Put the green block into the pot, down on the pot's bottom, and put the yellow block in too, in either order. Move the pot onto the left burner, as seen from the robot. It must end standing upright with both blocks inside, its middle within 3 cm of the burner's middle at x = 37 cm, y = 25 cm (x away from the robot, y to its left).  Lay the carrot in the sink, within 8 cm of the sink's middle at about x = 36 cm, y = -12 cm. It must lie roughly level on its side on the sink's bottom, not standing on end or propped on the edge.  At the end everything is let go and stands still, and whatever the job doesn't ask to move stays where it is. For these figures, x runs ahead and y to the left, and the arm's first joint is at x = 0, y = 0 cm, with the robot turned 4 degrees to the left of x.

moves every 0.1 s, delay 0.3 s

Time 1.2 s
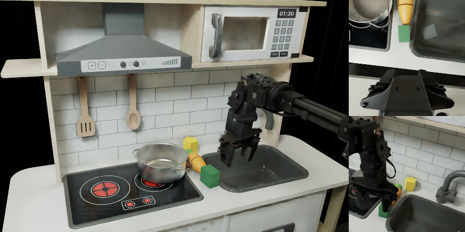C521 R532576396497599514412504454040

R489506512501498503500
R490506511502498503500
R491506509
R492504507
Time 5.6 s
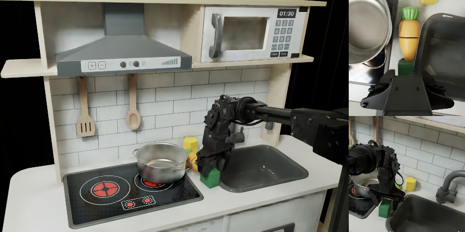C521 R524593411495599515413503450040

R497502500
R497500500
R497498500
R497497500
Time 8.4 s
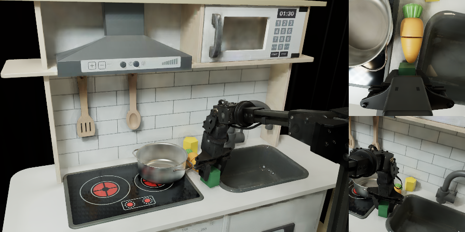C521 R524593410495599513413502450026

R470479504
R470487506501498500490
R469502508499497499490
R467508510498498498490
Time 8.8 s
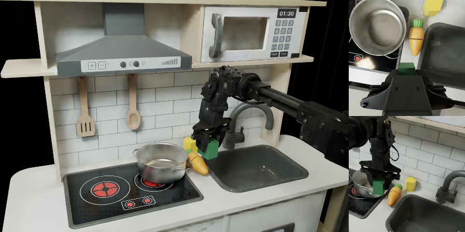C521 R519574408491598516415501448026

R466512511498498498490
R478511507498498498490
R487520503
R490528502500499498490
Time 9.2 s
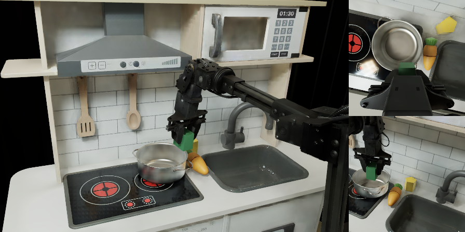C521 R505573412489598516416500445026

R490528502
R493522502
R497518501
R501517500
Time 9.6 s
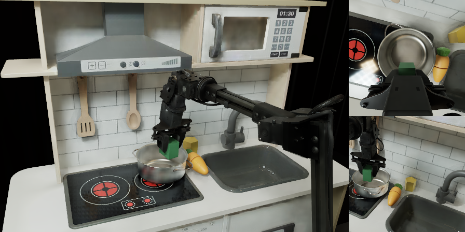C521 R499581414490598514418500443026

R502516500
R502512500
R502510500
R502507501
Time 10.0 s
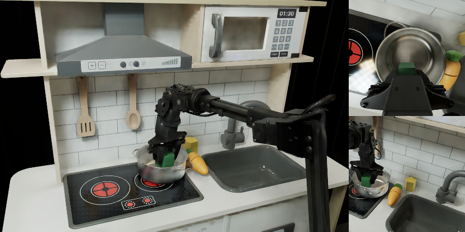C521 R497588413490599514418500443026

R502507501
R502508501
R502509501
R502508500
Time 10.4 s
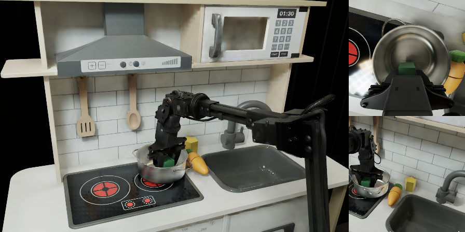C521 R497591413490599514418500443026

R502505501
R502502501
R502502501
R502502501
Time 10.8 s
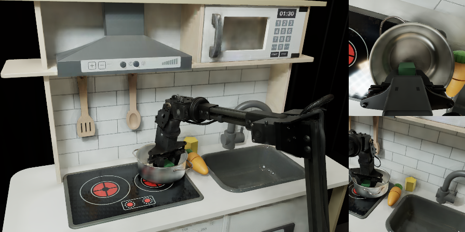C521 R497594413490599514418500443026

R502501501
R502501501
R502501501
R502501501
R501500502
R501500502
R501500501
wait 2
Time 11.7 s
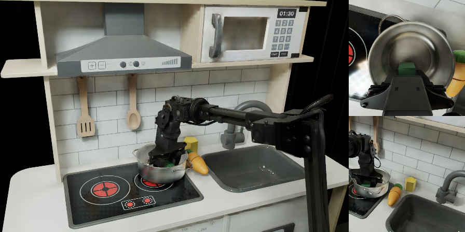C521 R497594413491599514418500443026

hold
hold
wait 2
R500501500500499500514
R500500500500499500508
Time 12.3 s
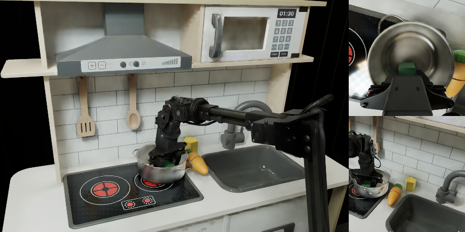C521 R498594413491599514418501443026

R500500500499500500506
hold
hold
hold
R500485500
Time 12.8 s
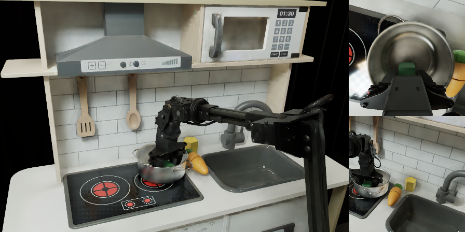C521 R498594413491599514418501443034

R500469500
R502455503504502502517
R503451505508505504517
R509462517510507505509
R514477527511507506500
R513490521507506503500
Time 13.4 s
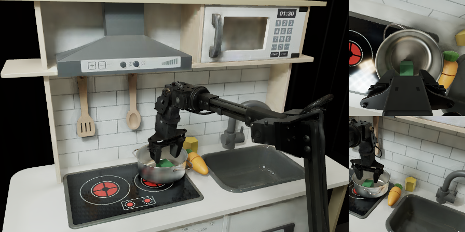C521 R497584414491598516417501444045

R515502523507506503500
R515510529510507505500
R518514530509508504500
R520514531508508504500
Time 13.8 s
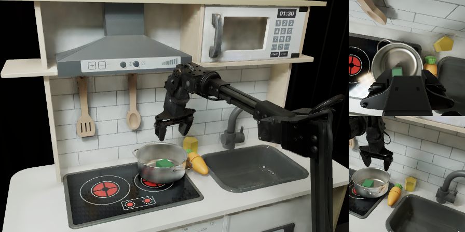C521 R500575422486595528413502451050

R519514532508508504500
R518514528507507503500
R513510518504505502500
R510507514503504501500
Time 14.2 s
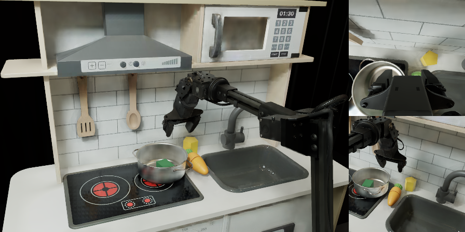C521 R505578433482588543409502459050

R509505515504504502500
R509505515504504502500
R509505512503504501500
R508505510503503501500
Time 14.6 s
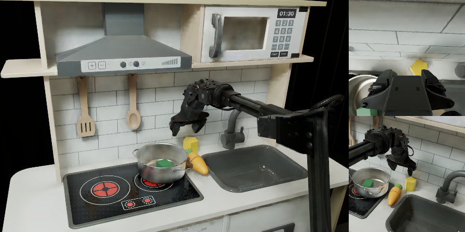C521 R509582441482584551407501464050

R506503508502503501500
R505503505
R504504505501501500500
R505504506502502501500
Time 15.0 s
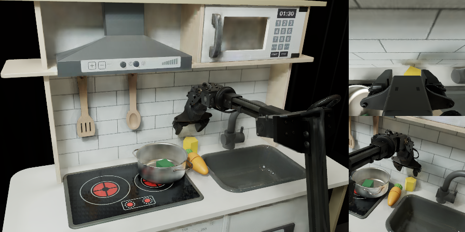C521 R511583445482581556405501468050

R505505506502502501500
R505504505
R504504503
R503502502
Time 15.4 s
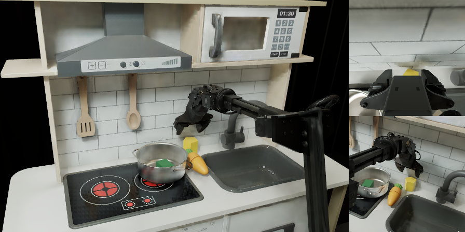C521 R512584447482580557405500469050

R503501501
R503500501
R502501501
R502501501
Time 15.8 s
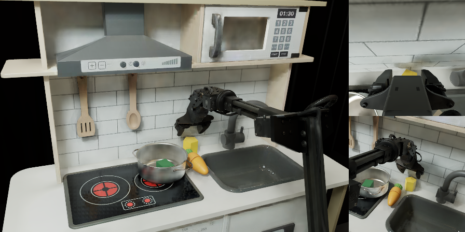C521 R512585448482580557405500470050

R503501501
R503501501
R502501500
R502501501
R503500501
R503500501
R503501501
R502501501
R502501500
R503500501
R503500501
R502501501
R503501501
R503500501
R502500501
R502501501
R503501501
R503500501
R502500501
R502511501
R503522501
R503525500
R503522500
R503514500
R502510500
R502505501500501500460
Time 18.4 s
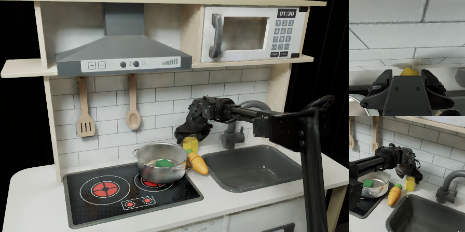C521 R512592448482579558405500470050

R502502501501501500460
R502502500500501500464
R502502499500500500464
R502502499500500500464
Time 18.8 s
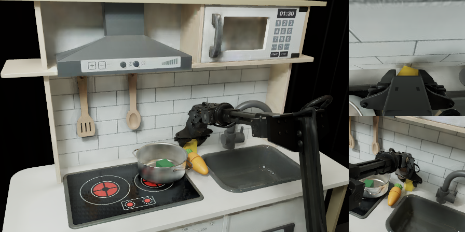C521 R513595448482579558404500470037

R502484500
R502465499
R499449494
R496440489502498500490
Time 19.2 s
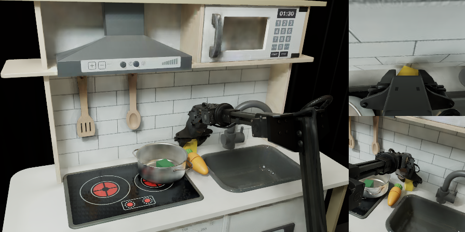C521 R513595448482579558404500471037

R492453478502497501490
R488472470502496501490
R488483469500497500490
R481488472500498500490
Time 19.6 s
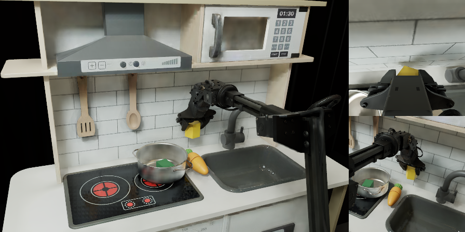C521 R513579446484580558404501472037

R475490474501497500490
R471492472500496500490
R481494481
R480504487
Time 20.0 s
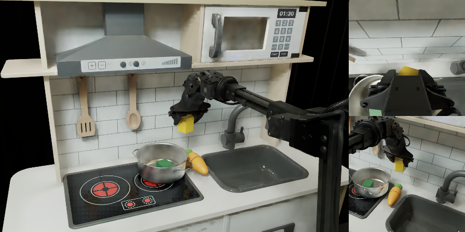C521 R507573436481579558405500468037

R475514489500498500490
R478515491
R482522491500497500490
R489529493
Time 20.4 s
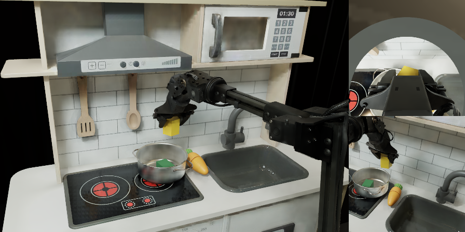C521 R498572429479579557406500466037

R494528495500498499490
R495520496
R498516496
R499514497
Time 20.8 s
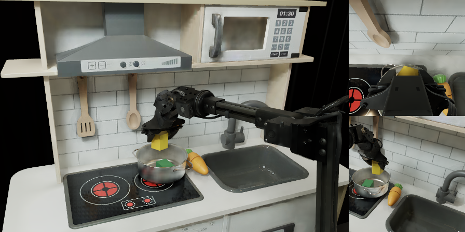C521 R492581426478579557407500464037

R499513498
R499510498
R500509499
R500508499
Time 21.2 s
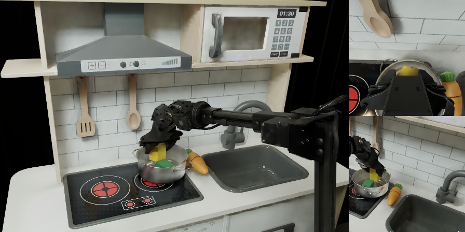C521 R491587425477579557407500463037

R500507499
R500508498
R500506499
R500504499
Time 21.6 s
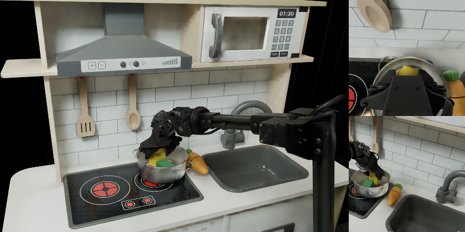C521 R491590425477579557407500463037

hold
hold
hold
hold
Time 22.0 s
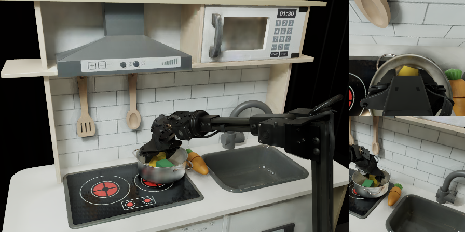C521 R491592424478579556407500463037

R500499500500500500514
R500500500500500500508
R500500500500500500506
hold
hold
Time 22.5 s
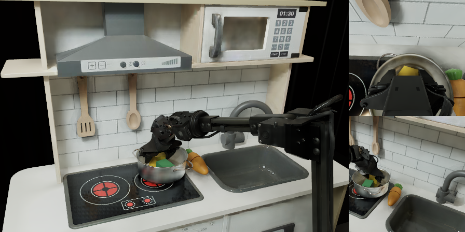C521 R491593424477579557407500463042

hold
R500481500
R500463500
R496451496498499499482
R493445491495498499482
R484462482495497498490
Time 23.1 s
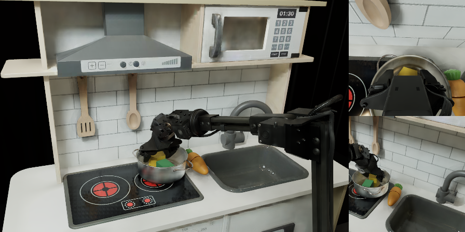C521 R491590425479580556407501463045

R479481477495498498500
R483494481496498499500
R488505487497498500500
R492515489496499498500
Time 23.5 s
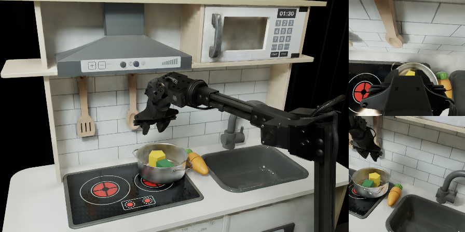C521 R488572421480583552408502462027

R493517491497499498500
R494516492497499499500
R495512493
R496508495498500499500
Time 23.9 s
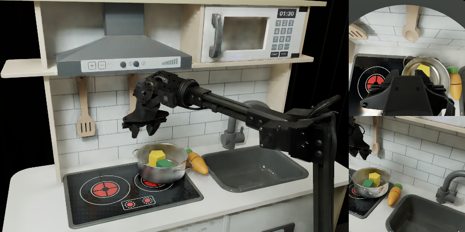C521 R483573416480585548408501460027

R497508497
R499509499
R500509500
R500509500
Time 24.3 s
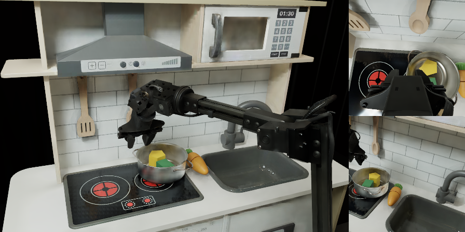C521 R481577413480587546409501459027

R501508500
R501505500
hold
hold
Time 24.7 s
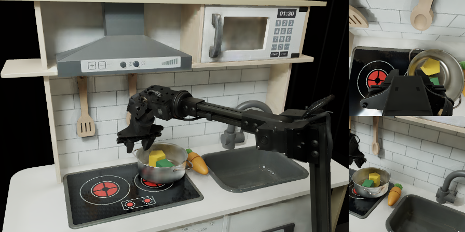C521 R481580413480587545409500459027

hold
R503512504
R507524507
R507527505
R505524503
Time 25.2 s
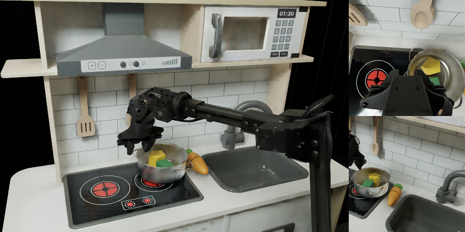C521 R481582413480587545409500459027

R502516501
R500510499
R500505500500500500473
R500502500500500500473
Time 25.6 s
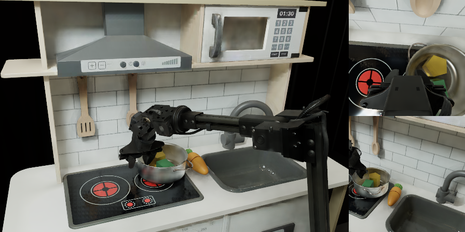C521 R482591413480587545409500458027

R501501500500500500487
R501501500499500500492
R501501501499501500492
R501501500500501500492
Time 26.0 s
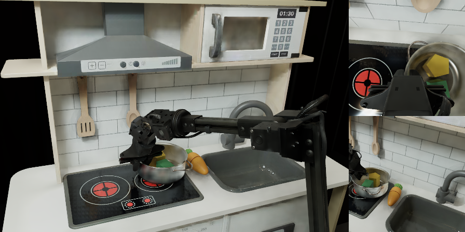C521 R482592414480587545409501459009

R500485500
R501470500
R491468494500498500492
R482474487501496499493
R473483479502493499493
R468492475502492498493
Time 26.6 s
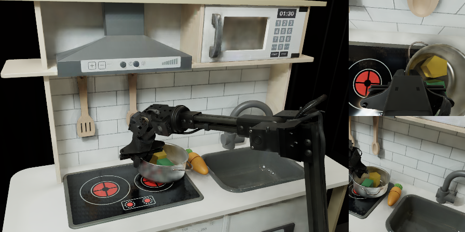C521 R482589414483588545408503460008

R469497475502492496493
R469501475503491496493
R470504476503492497493
R470505475502492496493
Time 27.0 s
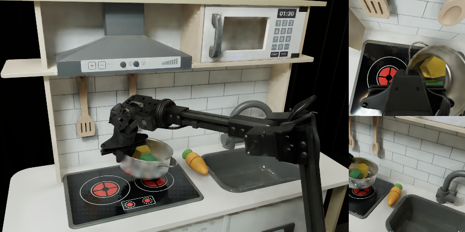C521 R472584407481587545412505453008

R481502484501495498493
R484504487502495498493
R483505487502495498493
R483506488502496498493
